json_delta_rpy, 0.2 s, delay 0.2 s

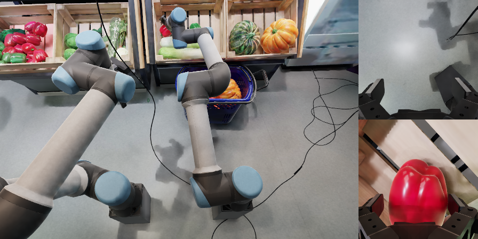R 997 39 511, 68 25 -69, -39 -68 -63, 82. L 331 252 619, 0 0 -100, -65 -76 0, 85. Camera -200 4 1271, 54 -1 -84, -4 -100 -1

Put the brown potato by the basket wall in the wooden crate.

{"right": {"position": {"x": -34.3, "y": -12.5, "z": 31.3}, "rotation": {"roll": -0.6, "pitch": -0.2, "yaw": 0.9}}}
